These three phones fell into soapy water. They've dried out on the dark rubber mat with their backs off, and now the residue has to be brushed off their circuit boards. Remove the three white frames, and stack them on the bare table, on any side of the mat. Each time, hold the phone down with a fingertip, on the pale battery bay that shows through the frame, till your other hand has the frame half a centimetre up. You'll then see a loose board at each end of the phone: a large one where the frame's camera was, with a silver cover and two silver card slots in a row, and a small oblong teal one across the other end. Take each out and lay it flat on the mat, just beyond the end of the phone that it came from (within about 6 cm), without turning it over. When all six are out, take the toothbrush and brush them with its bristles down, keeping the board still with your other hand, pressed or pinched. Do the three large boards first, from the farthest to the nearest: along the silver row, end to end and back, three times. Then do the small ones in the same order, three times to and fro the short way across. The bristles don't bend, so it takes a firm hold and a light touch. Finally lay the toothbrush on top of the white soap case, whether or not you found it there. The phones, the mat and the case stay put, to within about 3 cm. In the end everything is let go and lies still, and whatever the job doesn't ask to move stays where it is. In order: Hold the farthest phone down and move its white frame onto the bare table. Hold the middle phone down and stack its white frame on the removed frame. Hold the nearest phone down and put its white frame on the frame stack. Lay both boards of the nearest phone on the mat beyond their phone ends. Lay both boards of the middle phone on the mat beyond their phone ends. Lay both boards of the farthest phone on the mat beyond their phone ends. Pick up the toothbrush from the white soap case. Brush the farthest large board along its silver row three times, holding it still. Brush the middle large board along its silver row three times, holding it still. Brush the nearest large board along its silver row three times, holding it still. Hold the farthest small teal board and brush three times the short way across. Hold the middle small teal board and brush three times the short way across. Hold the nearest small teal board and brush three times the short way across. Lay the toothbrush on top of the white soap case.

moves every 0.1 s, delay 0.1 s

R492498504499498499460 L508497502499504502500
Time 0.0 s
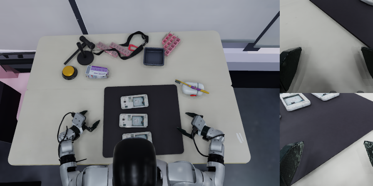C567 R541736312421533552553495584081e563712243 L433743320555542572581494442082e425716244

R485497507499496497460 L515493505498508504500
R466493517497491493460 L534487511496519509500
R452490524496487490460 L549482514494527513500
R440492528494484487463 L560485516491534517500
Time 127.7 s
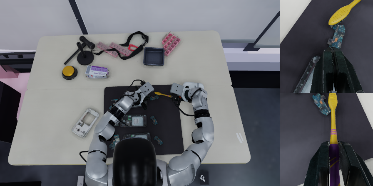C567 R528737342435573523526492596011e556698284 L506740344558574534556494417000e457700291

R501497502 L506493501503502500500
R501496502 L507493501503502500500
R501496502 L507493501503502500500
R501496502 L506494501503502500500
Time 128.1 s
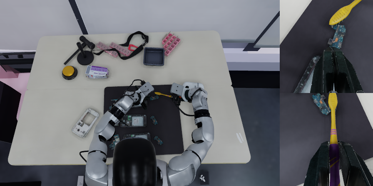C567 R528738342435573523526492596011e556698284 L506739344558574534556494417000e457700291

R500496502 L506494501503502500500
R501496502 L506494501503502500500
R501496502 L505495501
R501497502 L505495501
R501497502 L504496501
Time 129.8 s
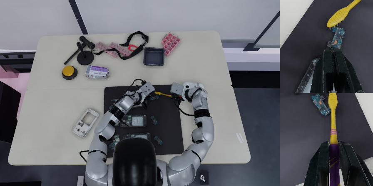C567 R528737342436573524526492596011e556698284 L507739345559573535555496417000e458700291

L502498500
hold
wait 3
R500500499 L503501502
L504504503
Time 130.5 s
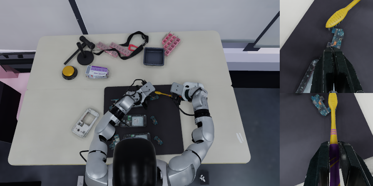C567 R528737343436573524526491596011e556698284 L508738345559573535555496416000e458700291

R498504494497498500490 L506508504
R498508490494497499490 L506510505
R498512489493496498490 L504510503
R498513491494496498490 L501509502
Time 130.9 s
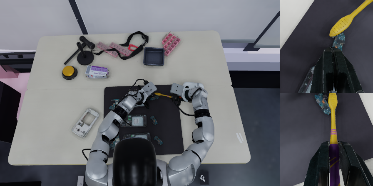C567 R528738341435574520524494597011e556698284 L510741346559573535555496416000e462699291

R499512495497498499490 L499510501
R500511497 L499513499
R500509498 L498512498
R500508498 L498511497
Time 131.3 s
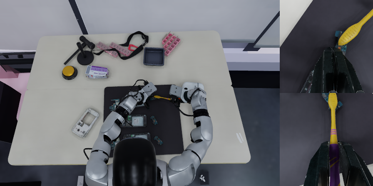C567 R527741339435574516521497598011e554698285 L510743347559572536555497416000e464700290

R499506494497498499490 L497511496
R498506490495497500490 L496511496
R498506491495497500490 L496511495
R499506493496498500490 L495511495498500502500
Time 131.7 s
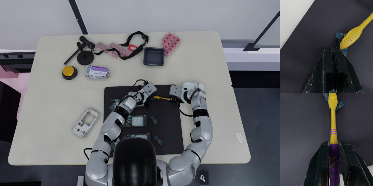C567 R527741339435574515520498598011e554698285 L510743347560571537554498416000e464700290

R501506499499500499490 L496510495498500502500
R502506503502502498490 L496510495498500502500
R503505507503504497490 L496510494497499502500
R504505509505505497490 L496510494497499502500
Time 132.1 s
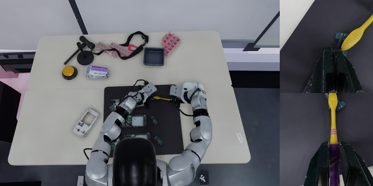C567 R527741339435574515520498598011e554698285 L511743347560571537554499416000e464700290

R503504505503504498490 L496510494497499502500
R502504502 L495510495497499501500
R500504497498500500490 L495510495497500501500
R499504493496498500490 L496510494496500501500
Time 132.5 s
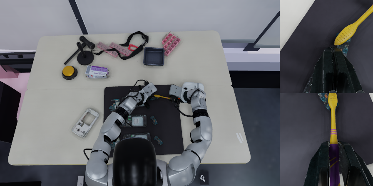C567 R527741341436574520523494597011e554699285 L511743347560571538554499416000e463700290

R497504488493496501490 L495511495496499502500
R497504486493495501490 L495510495496499502500
R498504490495497501490 L495510495497499502500
R499504493497498500490 L495510494497499502500
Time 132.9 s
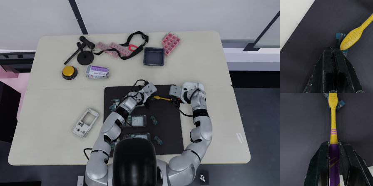C567 R527742338435574514520499598011e554699285 L511743347560571537554499416000e464700290

R501504500500501499490 L496510494497499502500
R503504504502502498490 L496510494496499502500
R504504508504504498490 L495510495496499501500
R505504509505505497490 L495510495496499501500
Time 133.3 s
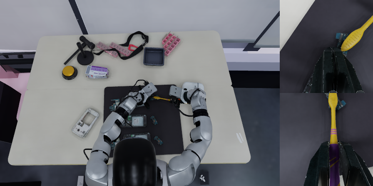C567 R527742339435574515520498598011e554698285 L511743347560571538554499416000e463700290

R503504507503504498490e501497500 L495510495497499502500
R502503502e501497501 L495510495497499502500
R501505495497499500490 L495510494497500502500
R498504490495497501490 L495510494496500501500
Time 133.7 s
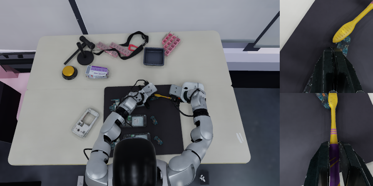C567 R528742341437575520523494597011e554698285 L511743347560571538554499416000e464700290

R497504487494496501490 L496510495496500501500
R496504485493495501490 L495510495496499502500
R497504490495497501490 L495510495497499502500
R499504494496499501490 L495510494497499502500
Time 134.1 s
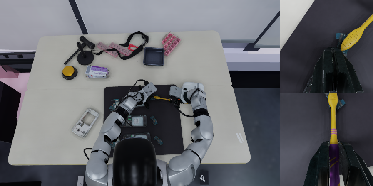C567 R527742338435575514519498598011e555698285 L511743347560571537553499416000e464700290

R502504500499501499490 L495510495497499502500
R502504504502503498490 L495510495497499502500
R504504508504504498490 L495511495497499502500
R505504510505505497490 L495510495496499502500
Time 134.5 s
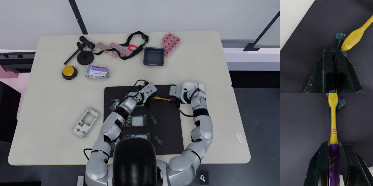C567 R527742339435575515520498598011e554698285 L511743347560571537554499416000e464700290

R505504507503504498490 L495510495496499502500
R502503503 L495510495496499502500
R499503496498499500490 L495510495497499502500
R498503492496497501490 L495510495497499502500
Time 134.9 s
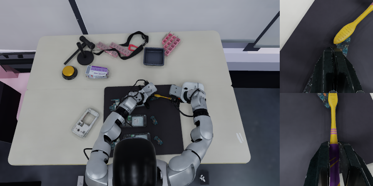C567 R528742341436575519523495597011e554698285 L511743347560571537554499416000e464700290

R497503488494496501490 L496510494497499501500
R497503487494495501490 L495510495497499501500
R498503491495497501490 L495510495497499501500
R500503494497498500490 L495510495496499502500
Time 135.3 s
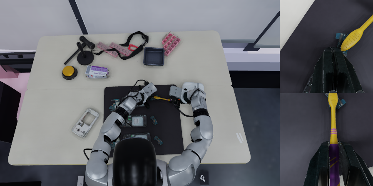C567 R527742338435575514520499598011e554698285 L511743347560571538554499416000e463700290

R500502496 L495510495496499502500
R499501497 L495511495496499502500
R500494498 L495510494497499501500
R501488498 L495510495497499502500
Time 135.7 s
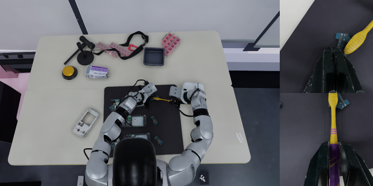C567 R527742337435575512518500598011e555697285 L511743347560571537554499416000e463700290

R500484498 L494502494497499502500
R497483499 L493495494496499502500
R497485492501504500490 L493486486497505501500
R496487485501508500490 L496479480498510500500
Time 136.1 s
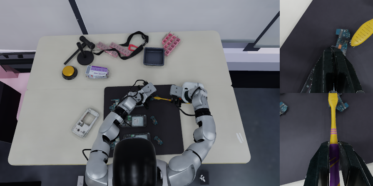C567 R528737336436576511518501598011e558695283 L509742346558573536554499416000e461700290

R490484465503515500490e535488457 L499484461498525499500
R485479451505521500490e535481446 L500493445497535500500
R479480436505524500490 L499500436498542500500
R475480436507525500490 L499501434499544499500
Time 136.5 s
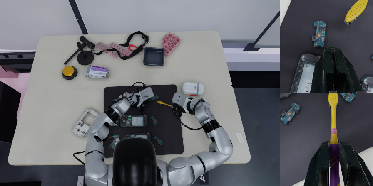C567 R529734324442577527540498592011e569691269 L507737334565574518528498404000e451700290

R481489450507521499490 L499502449499534499500
R487499464508516499490 L501501462499525499500
R495507485507509498490 L500501481499512499500
R500512495504505498490 L498501492499505499500
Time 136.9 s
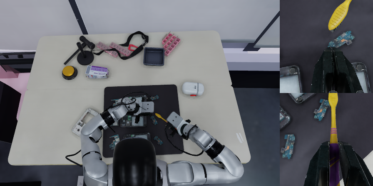C567 R525734306451576543561494579011e573690253 L509737318567573492490498401000e445700289

R502508502503502498490 L499500497
R503508499 L498500499
R503504499 L498501500
R503504499 L498501500
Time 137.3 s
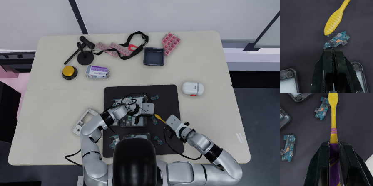C567 R524735305452575547562491578011e573692251 L509737316567573490487498401000e444700288

R502503499 L498501500
R502503498
R503503498
R503504498
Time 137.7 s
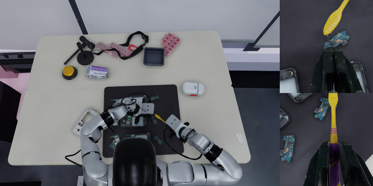C567 R524735306453574547562491578011e573693251 L509738316567573490487498401000e444700288

R502503498
R503503499
R502503499
R502503499
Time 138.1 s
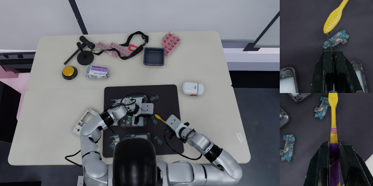C567 R524735305453575547563491578011e573693251 L508738316568573489488497401000e444701288

R503503498
R503503498
R503503498
R503502500
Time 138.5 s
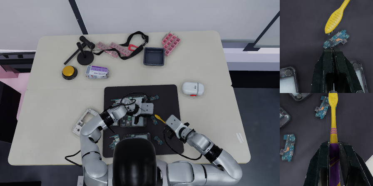C567 R524736305453575546563492578011e573693251 L508738316568573489488497401000e444701288

R503502500
R503502499
R503502499
R503502499
R503502499
R503502499
R502502499 L502503500
R502503499499500500490 L504506500
R501507495495499500490 L506512500
R500511492492497499490 L507516499
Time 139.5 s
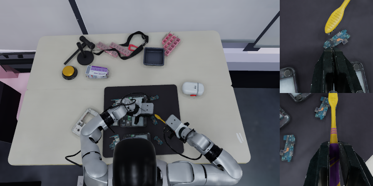C567 R524736305452575546562492578011e573693251 L509739316568572489488496401000e444701288

R500515491491497498490 L504517499
R501518490491498498490 L502516499
R502518492494500499490 L500512499
R503516494497500499490 L500510499
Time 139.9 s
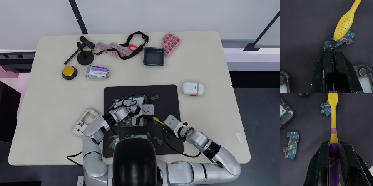C567 R523739304451578538559497581011e573693254 L510743317568572489488497401000e446703287

R503511497 L499510498
R502507498 L498510498
R500505494497500501490 L498509497499499503500
R497505490495498502490 L498509497499499503500
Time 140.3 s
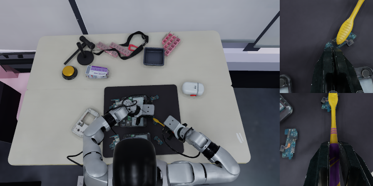C567 R523741303451578538558498581011e572694254 L510743317570571489487498401000e447704287

R498505491495499502490 L498509497499499503500
R500505493497500500490 L498509497499499503500
R505505498499502498490 L498509497499499503500
R508505502501503496490e501496499 L498509497499499503500
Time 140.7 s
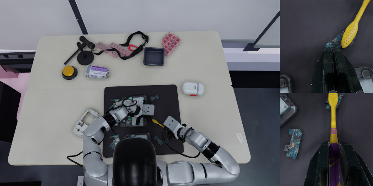C567 R522741302448578535557501582011e572694254 L510743317570571489487498401000e447704287

R511505504502504495490e501497499 L498509497499499503500
R512505505503505495490 L498509497499499503500
R509505502501504496490 L498509497499499503500
R507505500500503497490 L498509497499499503500
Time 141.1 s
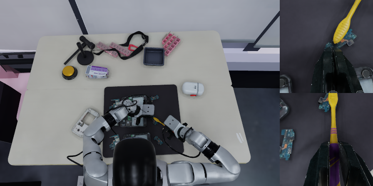C567 R523742304452578540559496580011e573694254 L510743317570571489487498401000e447704287

R502504495497501500490 L498509497499499503500
R498505491495499502490 L498509497499499503500
R496505488494497503490 L498509497499499503500
R494505486493496504490 L497508497499499503500
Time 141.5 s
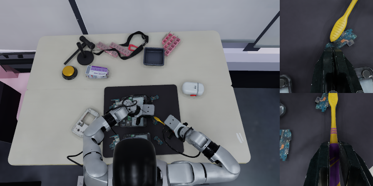C567 R524742305453579540560495580011e572694254 L510744317570571489487498401000e447704287

R494505486494497503490 L497508497499499503500
R494505487495498503490 L498508497499499503500
R503504496499502499490 L497508497499499503500
R506504500501503497490 L497508497499499503500
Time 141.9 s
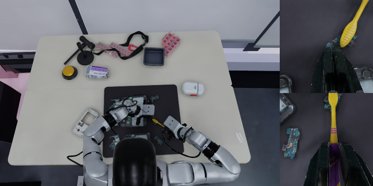C567 R522742303449578536557500582011e573693254 L510744317570571490487499401000e447704287

R509504503502504496490 L497508497
R511504506503505495490 L497508496
R510504504502504496490 L497508496
R507504500500503497490 L497508496
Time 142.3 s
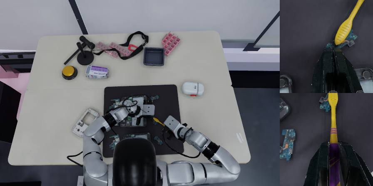C567 R523742304451578539559497581011e573694254 L511744317569571490487499401000e447704287

R503504496498501499490 L497508496498500502500
R500504492496499501490 L497508496
R497504489494497502490e501494500 L497508496498500502500
R495504487493496503490e501494501 L497508496498500503500
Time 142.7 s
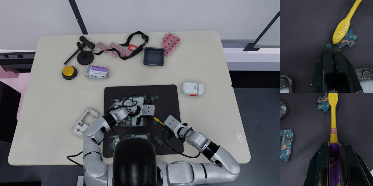C567 R523742304452578539559496581011e573694254 L511744317570571491487499401000e447704287

R497504490495498502490 L497508496498500503500
R498505492496500502490 L497508496498500503500
R504505498499502499490 L497508496498500502500
R507505501501503497490 L497508496498500502500
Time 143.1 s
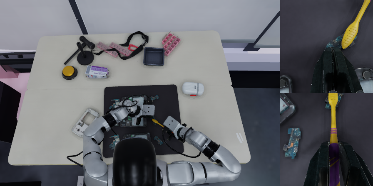C567 R522742303449579535557500582011e573692255 L511744317570571490487499401000e447704287

R510504504503505496490 L497508496498500503500
R511504505503505495490 L497508496498499503500
R509504503502504496490 L497508496498499503500
R507504500500503497490 L497508496498499503500
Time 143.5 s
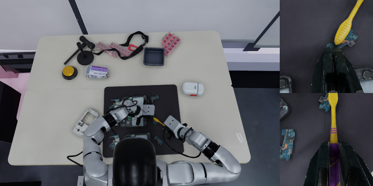C567 R523742304451578539559497580011e573693254 L511744317570571490487499401000e447704287

R502504496498500499490 L497508496498500503500
R499504492496498501490 L497508496498500503500
R496504489494497503490 L496508496498500503500
R495504487494497503490 L497508496498500503500
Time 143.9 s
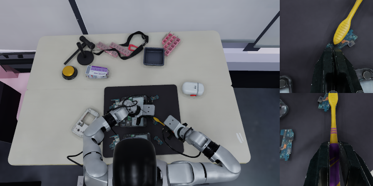C567 R523742304451579538559497581011e573693254 L511744317570571490487499401000e447704287

R497504490495498502490 L497508496498500503500
R500504493497499501490 L497508496498499503500
R501503494 L497508496498500503500
R502502496 L497508496498500503500
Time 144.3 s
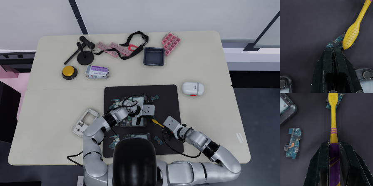C567 R522742302448578535557501582011e573692255 L511744317570571490487499401000e447704287

R503495497 L496508496498500503500
R503488497 L497507496498500503500
R502484497 L496500496498500503500
R501484497 L495493497498499503500
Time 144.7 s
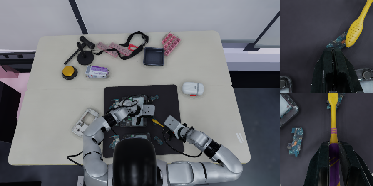C567 R522739302448579534556502583011e573690254 L511744317569571490487499401000e446704287

R498485492500499503490e502480494 L495484488498503502500
R495485488500497506490e502477488 L498476481499507501500
R496481472502491509490 L507477461500517498500
R499476460505486510490 L511484446500523498500
